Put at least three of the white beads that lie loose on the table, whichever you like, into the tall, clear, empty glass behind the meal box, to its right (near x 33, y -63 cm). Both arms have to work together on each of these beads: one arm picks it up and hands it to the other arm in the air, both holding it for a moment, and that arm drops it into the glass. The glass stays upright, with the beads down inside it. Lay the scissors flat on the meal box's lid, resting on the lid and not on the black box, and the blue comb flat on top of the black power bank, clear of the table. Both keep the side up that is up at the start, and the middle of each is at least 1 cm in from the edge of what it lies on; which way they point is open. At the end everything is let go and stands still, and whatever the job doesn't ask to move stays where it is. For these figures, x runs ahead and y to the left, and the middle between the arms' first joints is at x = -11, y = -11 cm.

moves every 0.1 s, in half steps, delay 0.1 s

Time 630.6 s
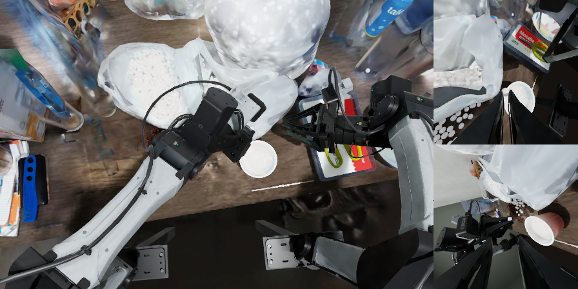C579 R539643289413545518540588475042 L523655289566570527562470428011

L537430478514524450500
L533438478511524453500
L529448477506524458500
L518462479502518470500
L514478478498516477500
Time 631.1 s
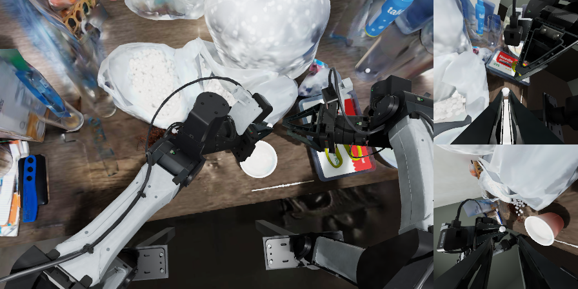C579 R539643289413545518540588475042 L532645288587542524541463417011

L514494480497514481500
L509500485498512487500
L505512485495510493500
L503512486497508495500
L500506488499506496500
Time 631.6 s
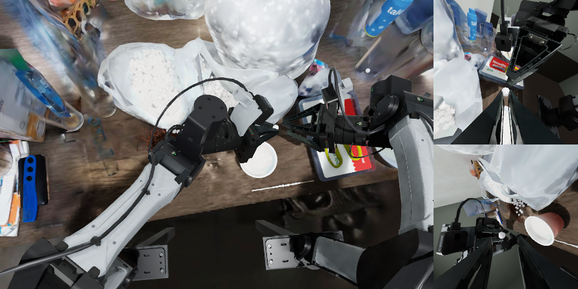C579 R539643289413545518540588475042 L534645287591536520535460415011

L497506495498502498500
L495504503500498500500
L495502503
L495502505502498500500
L495500503
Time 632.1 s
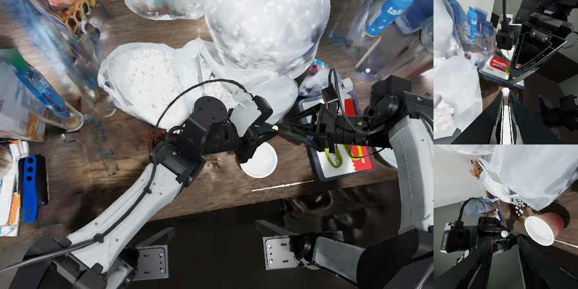C579 R539643289413545518540588475042 L534646287591536521535460416011

L496498501
L496498501
L496498501
L496498501
L496498499
L496498499
L496498499
L496498499
L496498499
L496498499
L496498499
L496498499
L498496500
L498496500
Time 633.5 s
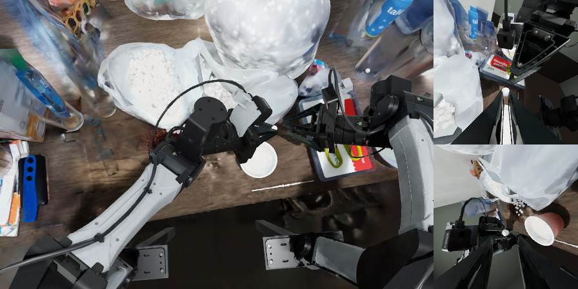C579 R539643289413545518540588475042 L534647288591537521536460416011

L498494498
L500494498
L500494498
L500494498
R494498501 L500494498
R487498502502500502500 L500494498
R479500502 L500494498
R473506501 L500494498
R472510497495500505500 L500496498
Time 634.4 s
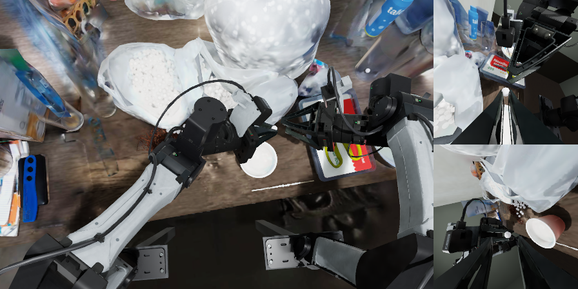C579 R538642290413545519541589477042 L534647288591537521536460416011

R479510494493500505500 L500496498
R481510494493500505500 L500496498
R480510496 L498496498
R485508495
R489504494495502503500 L498496500
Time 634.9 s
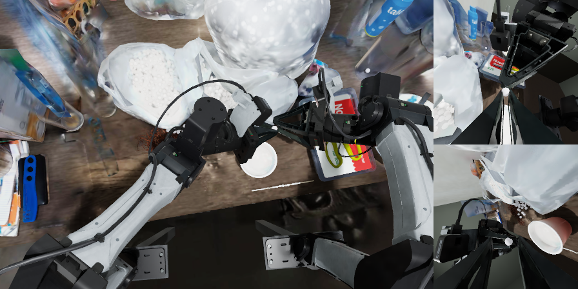C579 R534644291412544519540589477042 L534647287591536521536460416011

R495504495
R495510495494500501500
R496518497492500499500
R496518497492498499500
R497518495492498499500
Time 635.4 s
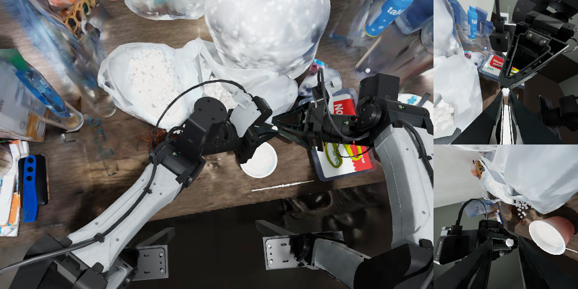C579 R534644291412544520539589476042 L534646287591536521535460416011

R499516496494498499500
R498516498494498499500
R498518498494498499500
R498516498
R498516498494498499500
R498516498
R498516498
R498518498
R498516498
R498514498
R498512498
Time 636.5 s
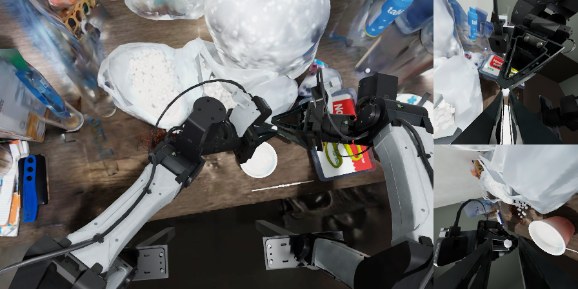C579 R534644291412544519539589476042 L534646287591536521535460415011

R498512498
R500512498
R500512498
R500512498
R500512498
R500512498
R500512498
R500512498
R500512498
R500510498
R500506498
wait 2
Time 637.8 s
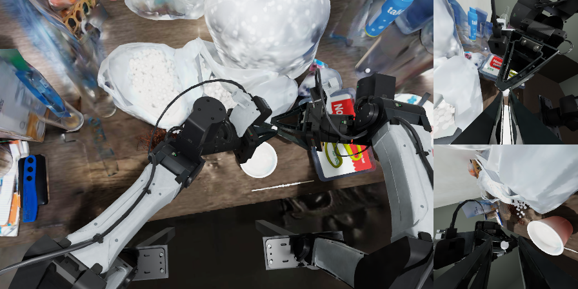C579 R534646291412545518540588475042 L534646287591536521535460415011

hold
R498500498500500500495
R498500498500500500495
R498500498500500500495
R500498500500500500495
R500498500500500500495
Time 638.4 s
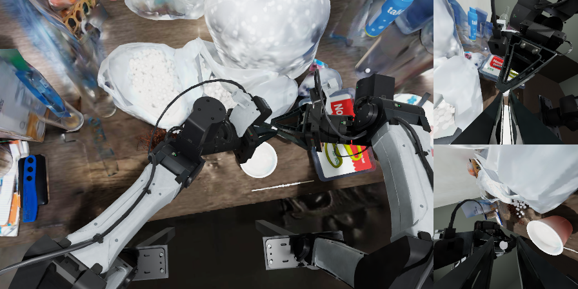C579 R534646290412545518540588474036 L534646287591536521535460415011

R500498500500500500495
R500498500500500500495
R500498500500500500495
R500498500500500500495
R500498500500500500495
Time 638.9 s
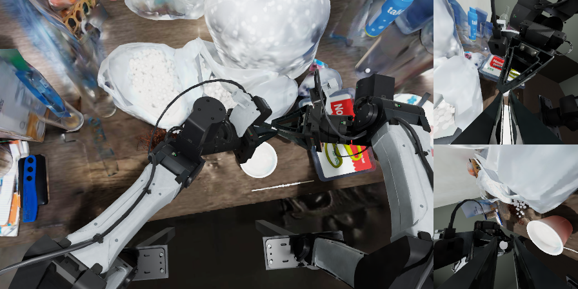C579 R534646290412545518540588474027 L534646287591536521535460415011

R500498502502500500495
R500498502502500500495
R500498502502500500495
R500498500500500500495
R500498500500500500495
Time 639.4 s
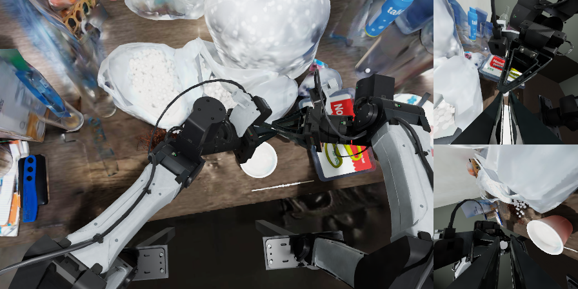C579 R534646290412545518540588474018 L534646287591536521535460415011

R500498502502500500495
R500498502502500500495
R502498502502502500495
R502498502500502500495
R502498500500502500495
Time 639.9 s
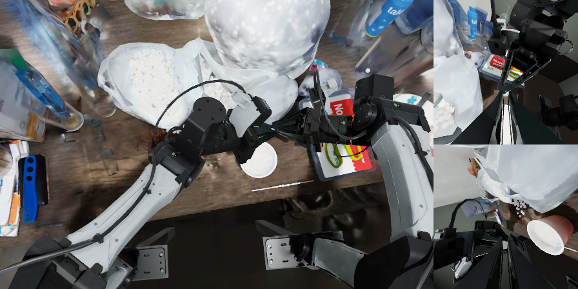C579 R533646290412545517540588474011 L534646287591536521535460415011

R502498500500502500495
R502498500500502500495
R502498500500502500508
hold
hold
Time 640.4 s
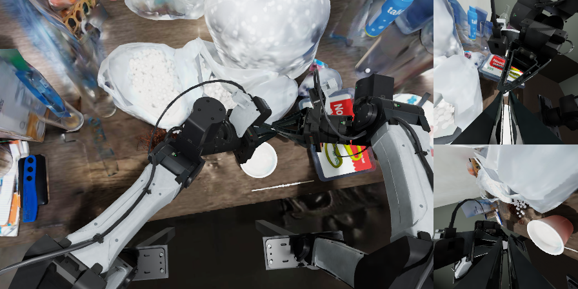C579 R533646290412545517540588474011 L534646287591536521535460415011

hold
L502496500502500500514
R502496500 L500496500502500500511
R512486510504500499500 L491492496504500499505
R523478519509500498500 L479488492505502497500
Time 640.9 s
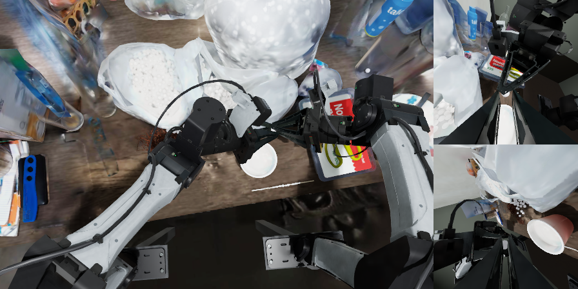C579 R533646290412545517539588473011 L534646287591536521535460415022

R539472532513500496500 L466498484502500498500
R551474542515500495500 L462508477
R559484546517502485500 L465522479490490508500
R563490544519502475500 L470528488483480515500
R573490542518504467500 L474522499478470518500
